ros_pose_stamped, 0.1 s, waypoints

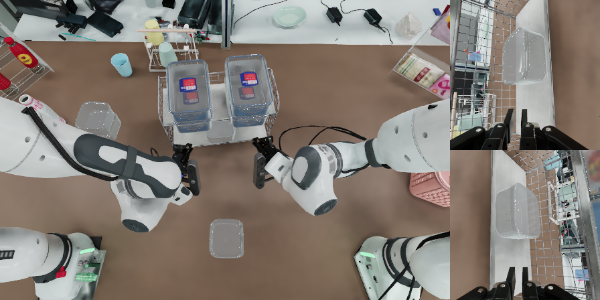R 384 -107 117, 76 43 -49, 52 5 85, 13. L 357 140 115, 83 -25 -49, -52 -7 -85, 13. Camera 1 4 909, 40 1 -91, 1 -100 0
right_pose: {position: {x: 0.3836, y: -0.1070, z: 0.1165}, orientation: {x: 0.512, y: 0.695, z: 0.460, w: 0.208}}
right_gripper: {position: 0.0128}
left_pose: {position: {x: 0.3568, y: 0.1396, z: 0.1155}, orientation: {x: -0.587, y: 0.634, z: -0.434, w: 0.255}}
left_gripper: {position: 0.0134}

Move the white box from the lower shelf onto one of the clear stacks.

right_pose: {position: {x: 0.3834, y: -0.1049, z: 0.1136}, orientation: {x: 0.512, y: 0.697, z: 0.458, w: 0.206}}
right_gripper: {position: 0.0124}
left_pose: {position: {x: 0.3567, y: 0.1386, z: 0.1135}, orientation: {x: -0.588, y: 0.635, z: -0.433, w: 0.253}}
left_gripper: {position: 0.0131}
